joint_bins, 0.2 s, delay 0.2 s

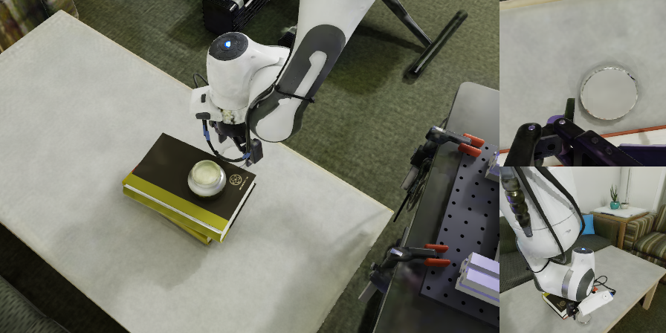R joints -29 83 17 -83 -50 159 -51, 566 -94 41, -2 -1 -100, -94 34 2, 89. Camera 272 433 1001, 22 -45 -86, -90 -44 0

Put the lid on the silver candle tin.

129 132 128 132 128 128 127 254
